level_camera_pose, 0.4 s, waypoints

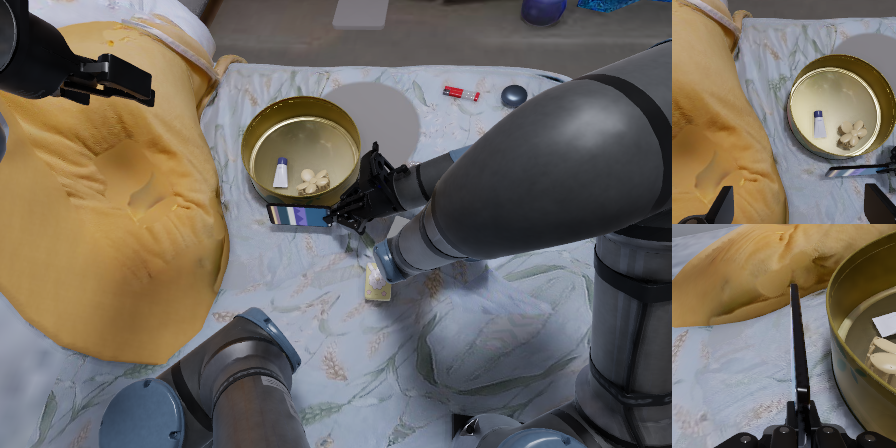R -65 721 371, -85 53 -2, 9 18 98, 9. L -297 347 356, 8 89 45, 99 -2 -13, 87. Camera 777, -6 90 44, 100 7 0
R484680343415553498509518598009 L426587339508589545599498487087

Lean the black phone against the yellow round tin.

R484683346415553498510520597000 L426587339507589545599498488088
